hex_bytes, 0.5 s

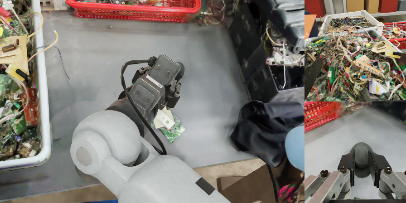R 148 723 374, 46 57 68, 83 0 -56, 21. L -230 573 225, 7 24 97, 100 -2 -6, 100. Camera 772, 13 91 38, 99 -14 0

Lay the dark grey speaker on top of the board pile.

56B96E540800800800EDB800800800800800800000
